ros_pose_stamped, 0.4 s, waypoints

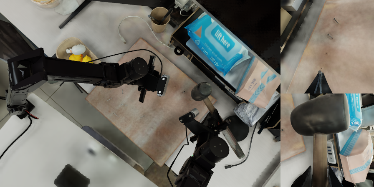R 407 -252 144, 83 24 -51, 55 -21 81, 20. L 406 -48 55, 52 -59 -62, -86 -37 -36, 1. Camera 180 -122 1022, 14 11 -98, 64 -77 0
right_pose: {position: {x: 0.4074, y: -0.2520, z: 0.1438}, orientation: {x: 0.639, y: 0.588, z: 0.445, w: 0.221}}
right_gripper: {position: 0.0202}
left_pose: {position: {x: 0.4058, y: -0.0479, z: 0.0550}, orientation: {x: 0.709, y: -0.554, z: 0.428, w: 0.083}}
left_gripper: {position: 0.0007}

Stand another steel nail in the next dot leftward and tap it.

right_pose: {position: {x: 0.4073, y: -0.2520, z: 0.1436}, orientation: {x: 0.639, y: 0.588, z: 0.444, w: 0.221}}
right_gripper: {position: 0.0000}
left_pose: {position: {x: 0.4111, y: -0.0591, z: 0.0477}, orientation: {x: 0.766, y: -0.402, z: 0.487, w: 0.122}}
left_gripper: {position: 0.0000}
